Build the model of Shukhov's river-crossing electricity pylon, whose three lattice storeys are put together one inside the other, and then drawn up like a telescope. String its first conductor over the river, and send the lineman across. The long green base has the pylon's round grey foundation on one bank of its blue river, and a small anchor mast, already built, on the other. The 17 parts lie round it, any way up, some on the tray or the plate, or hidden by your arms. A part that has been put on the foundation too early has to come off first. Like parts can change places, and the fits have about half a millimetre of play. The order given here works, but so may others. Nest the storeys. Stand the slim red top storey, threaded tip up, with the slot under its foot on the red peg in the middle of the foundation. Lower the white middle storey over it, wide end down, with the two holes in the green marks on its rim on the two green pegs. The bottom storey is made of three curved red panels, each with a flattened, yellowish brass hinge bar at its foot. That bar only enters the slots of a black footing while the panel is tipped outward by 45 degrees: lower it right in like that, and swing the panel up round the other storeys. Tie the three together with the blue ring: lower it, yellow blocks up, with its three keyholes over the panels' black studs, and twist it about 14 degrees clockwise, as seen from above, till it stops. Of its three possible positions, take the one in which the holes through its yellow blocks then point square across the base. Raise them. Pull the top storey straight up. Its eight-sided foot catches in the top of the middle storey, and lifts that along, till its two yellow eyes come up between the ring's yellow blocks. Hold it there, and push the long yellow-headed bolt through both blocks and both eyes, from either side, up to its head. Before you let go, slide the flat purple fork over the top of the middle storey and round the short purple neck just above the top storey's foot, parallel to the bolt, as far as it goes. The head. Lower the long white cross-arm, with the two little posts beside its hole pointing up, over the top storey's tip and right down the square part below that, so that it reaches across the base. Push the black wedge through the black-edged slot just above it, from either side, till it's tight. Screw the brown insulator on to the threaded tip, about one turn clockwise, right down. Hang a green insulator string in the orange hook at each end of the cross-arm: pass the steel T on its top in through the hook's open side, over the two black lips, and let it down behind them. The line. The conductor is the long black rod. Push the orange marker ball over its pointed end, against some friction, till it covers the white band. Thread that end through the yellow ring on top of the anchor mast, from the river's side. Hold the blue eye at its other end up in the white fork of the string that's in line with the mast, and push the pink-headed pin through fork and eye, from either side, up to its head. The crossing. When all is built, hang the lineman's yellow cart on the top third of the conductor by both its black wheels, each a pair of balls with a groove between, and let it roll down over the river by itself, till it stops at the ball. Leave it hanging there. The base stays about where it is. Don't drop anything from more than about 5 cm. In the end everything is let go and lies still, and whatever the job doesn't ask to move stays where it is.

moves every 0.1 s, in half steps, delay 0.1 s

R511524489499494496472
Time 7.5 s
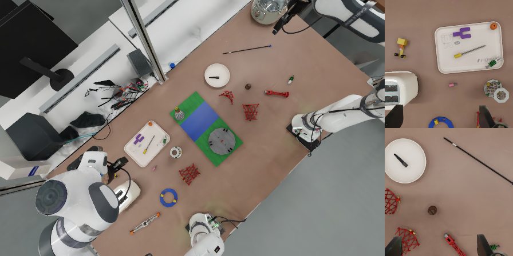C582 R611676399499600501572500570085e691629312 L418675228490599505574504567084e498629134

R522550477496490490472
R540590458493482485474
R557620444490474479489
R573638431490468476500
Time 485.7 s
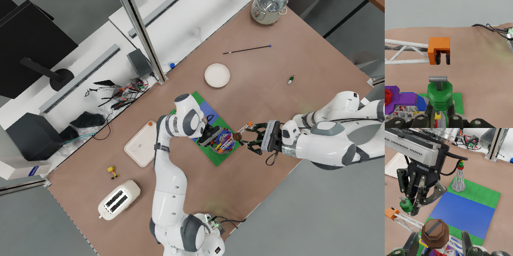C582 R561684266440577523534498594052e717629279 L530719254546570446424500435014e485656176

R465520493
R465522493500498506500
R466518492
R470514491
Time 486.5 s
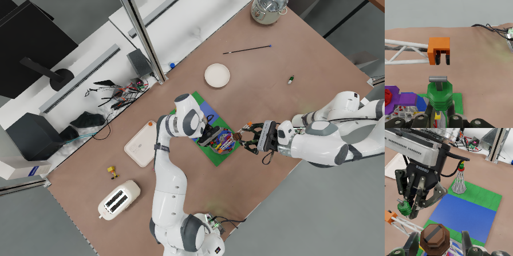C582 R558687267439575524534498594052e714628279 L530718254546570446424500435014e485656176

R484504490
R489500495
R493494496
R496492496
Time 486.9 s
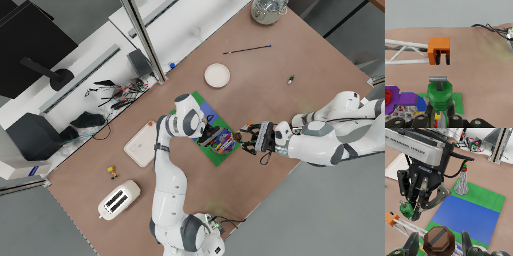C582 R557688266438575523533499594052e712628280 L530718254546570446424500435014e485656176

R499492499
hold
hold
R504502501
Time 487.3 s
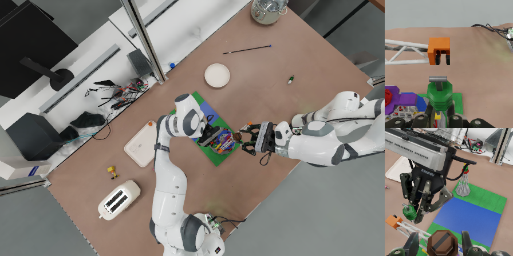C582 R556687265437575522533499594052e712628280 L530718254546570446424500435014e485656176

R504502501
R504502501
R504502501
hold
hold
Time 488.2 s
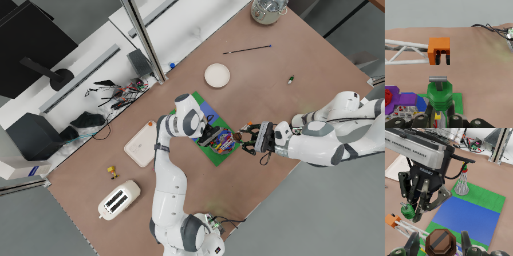C582 R556687266438575523533498594035e712628280 L530718254546570446424500435014e485656176

R500498500500500500465
R500498500500500500474
R500498500500500500474
R500498500500500500474
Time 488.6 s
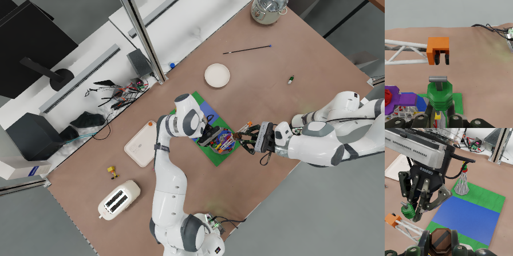C582 R557687266438575523534498594026e712628280 L530718254546570446424500435014e485656176

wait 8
L503500497
L504498493
L505498489
L507500484
L507500482500500503490
L508502477
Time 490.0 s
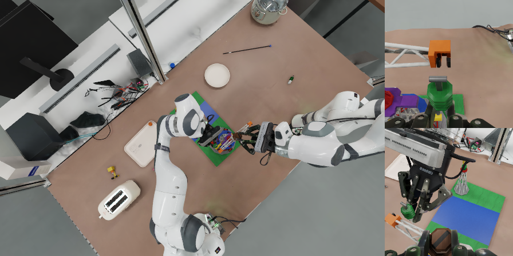C582 R557687266438575523534498594026e712628280 L531718254547570446424501435014e486655176

L510504476
L510506476
L505508480
L501508484
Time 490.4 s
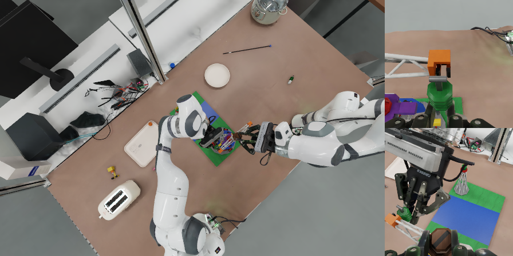C582 R557687266438575523534498594026e712628280 L533717251545570445423499436014e486654175

L498508490
L498510493
L500510494
L500510494
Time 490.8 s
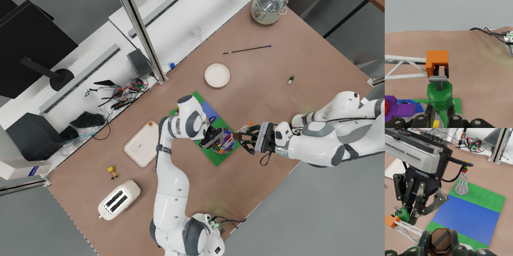C582 R557687265438575523533498594026e712628280 L532717251545570445423499436014e486653174

L500508494
L501504496
L503500497
hold
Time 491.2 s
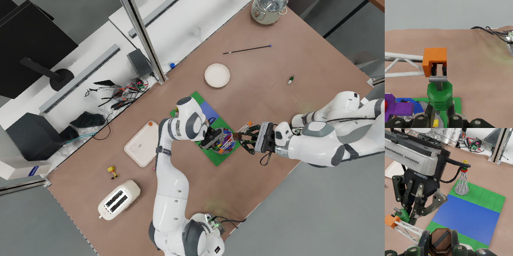C582 R557687265438575523533498594026e712628280 L532718250546571446424499435014e486652173

hold
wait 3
L501500499500498500490
L503500497
L504502493
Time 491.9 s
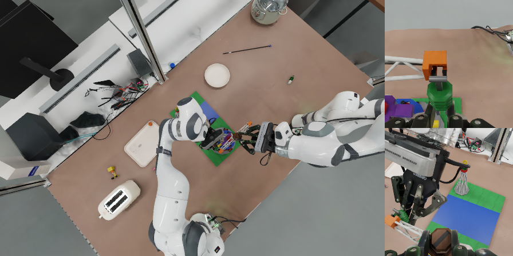C582 R557687266438575523533498594026e712628280 L533718250546571446424500435014e486651172

L507502490
L508500486500496503490
L508500486
L504498487
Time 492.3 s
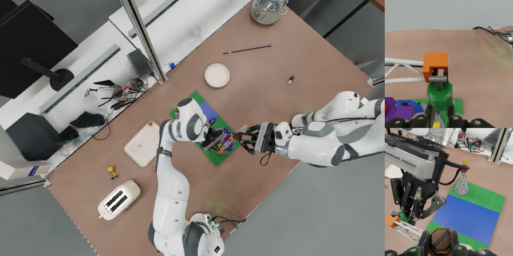C582 R556687266438575523533498594026e712628280 L534719249547571447425500434014e486651171

L503498489
L504498490
L503498494
L501498496
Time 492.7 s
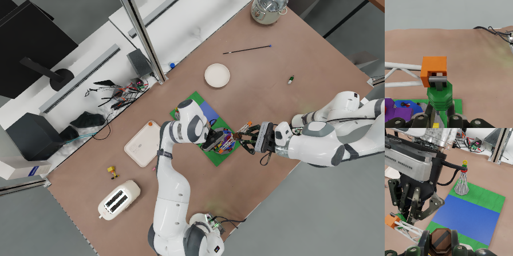C582 R556687266438575523533498594026e712628280 L534718248546571447425500434014e486649170

hold
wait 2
L503500497
L504504496
L507504493
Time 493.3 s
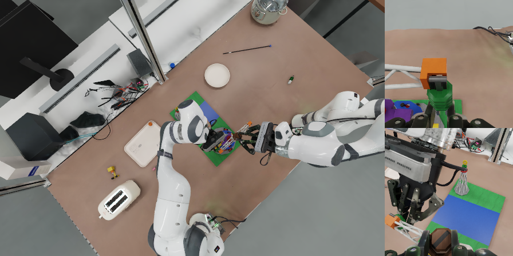C582 R556687266438575523533498594026e712628280 L534718248546571447425500434014e487649169

L508504491
L508504491
L508504491
L504506496
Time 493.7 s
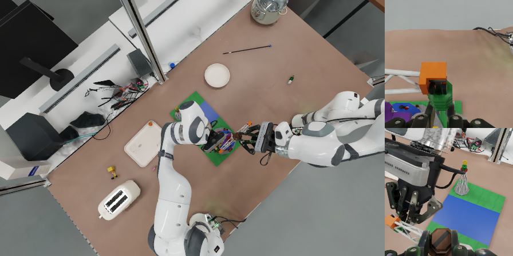C582 R556687266438575523533498594026e712628280 L535719247546571447425499433014e487648169

L503510497
L501514499
L500516500
L500514500
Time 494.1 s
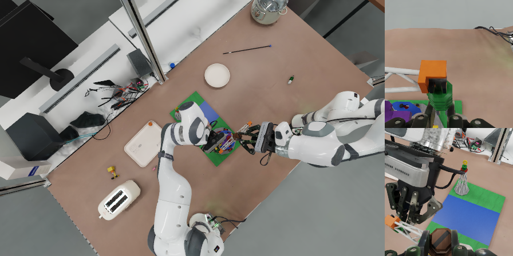C582 R556687265438575523533498594026e712628280 L535720247547572448426499433014e487648168

L500510500
L501508501
L501508501
L501508501
L501508501
L501508501
L501508501
L501508501
L501506501
L500506503
L500506503
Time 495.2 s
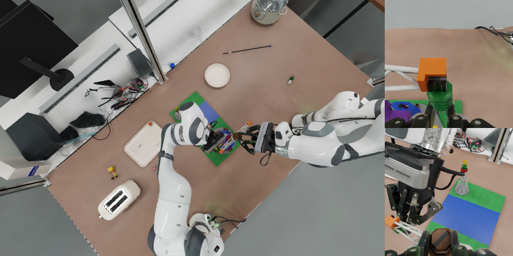C582 R556687265438575523533498594026e712628280 L535721247547571448426499433014e487648168

L500504503
hold
hold
L499502501500500500540
L500500500500500500540
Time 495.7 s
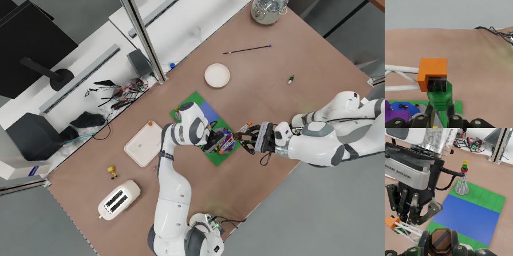C582 R556687265438575523533498594026e711628280 L535721247547571447426499433014e487648169

L500500500500500500540
L499498501500500500534
L487484513501498501523
L478470523503498500511
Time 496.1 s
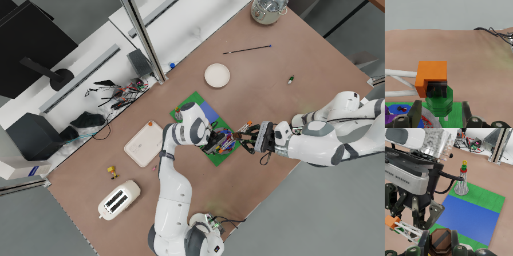C582 R556687266438575523533498594026e711628280 L536722246546571446425499434058e487648169

R503502497500500500540 L469458532
R503504497500498500540 L464448537
R503504497500498500540 L460442542
R506506500501500499534 L458440546
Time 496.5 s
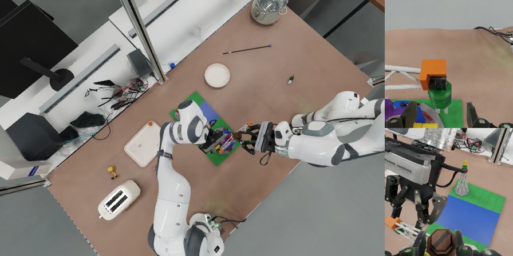C582 R556686265438575523533499594047e712628280 L533717249547571448425500433058e486650170

R520494497501500499522 L461442546
R532482492501500499510 L464444546
R544468489 L474458536
R555460486 L482472527
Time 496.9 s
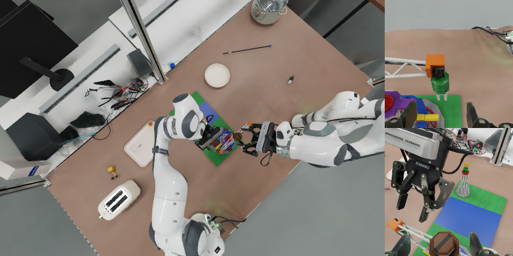C582 R557684264437574522533500594069e714628280 L529711254546571448425500434058e486653174

R573452493503502494500 L488482519
R589448500501506490500 L489484511
R608476538496518485490 L487484507
R621504573491528478490 L487482507
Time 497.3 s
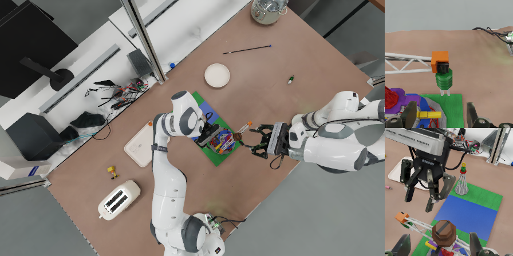C582 R567676264439576524537500593069e722630279 L529710255547571447425500434058e486655176

R629534606487536473490 L489484506
R635556622483540472500 L493490504
R638566628480540472500 L497496503
R642570627477542472500
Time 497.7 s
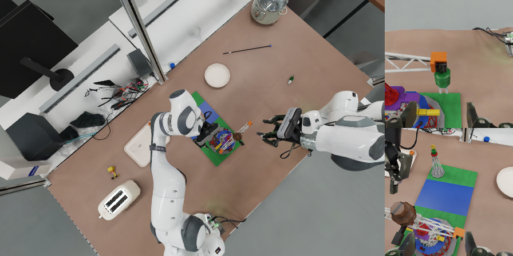C582 R581677277453584527553502585059e731632278 L527708256547571448426500433058e486656176

R645570624476542473500 L503502500
R646570619474542475500 L503502500
R645570618474542478500
R642570618474542478500
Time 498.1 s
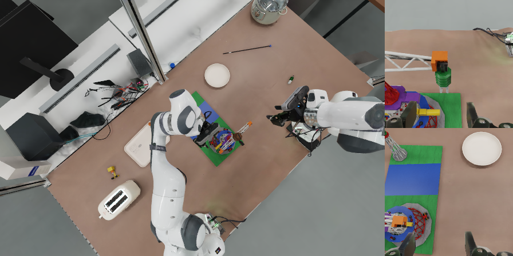C582 R602686298472593524573504569059e740636278 L527709256547571448426499433058e486656177

R639572618473542479500
R639574615471544481500
R637578614470542482500
R637580611471542483500
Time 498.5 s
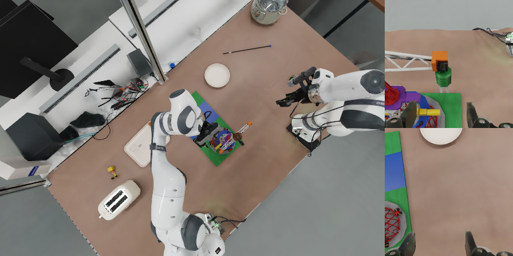C582 R620694317486598515587505549059e745639277 L527709256547571448426500433058e486656177

R635582608470540485500
R635582605469540486500
R632584603469538489500
R632586603469538489500
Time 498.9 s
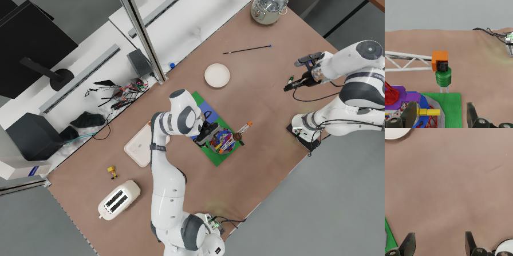C582 R638703335493600501596506528059e746640274 L527709256547571448426500433058e486656177

R630588601470538491500
R629592603472538489500
R626596606472538486500
R622600607472536486500
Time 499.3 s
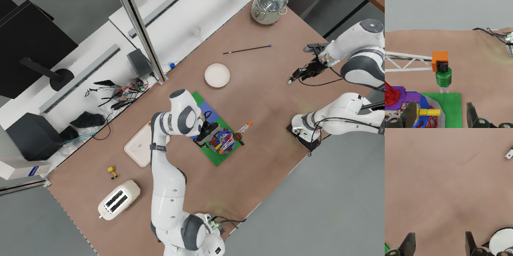C582 R656713350492599487599509506059e743639273 L527708256547571448426500433058e486656177

R618606611470536488500
R616610613470536488500
R615610614472536489500
R615608617472534489500
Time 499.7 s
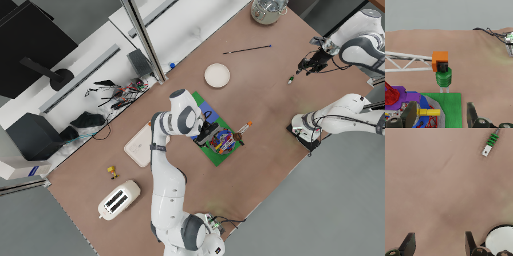C582 R672727366487596475598509483059e734634280 L527708256547571448426500433058e486656177

R615610617472534489500
R612612614472534492500
R605616610470534496500
R603618609470534496500
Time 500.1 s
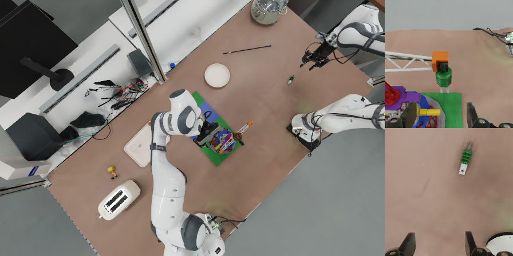C582 R686739380481593468594508466059e724629294 L527708256547571448426500433058e486656177

R596616602473530496500
R592612595476526493500
R575596575479520493500
R559582557482514493500
